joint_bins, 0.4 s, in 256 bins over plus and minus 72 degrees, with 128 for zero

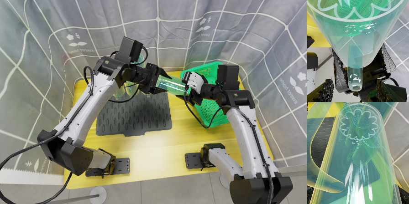R joints -1 56 54 -45 -46 -56, 256 -113 264, 50 70 -51, 87 -42 27, 73. L joints -29 84 87 -56 46 -93, 244 -46 319, 1 -83 -55, 73 -37 58, 47. Camera -93 28 839, 45 -3 -89, -7 -100 0

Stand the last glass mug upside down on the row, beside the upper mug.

128 128 128 128 128 127 163 128 129 129 127 128 128 125
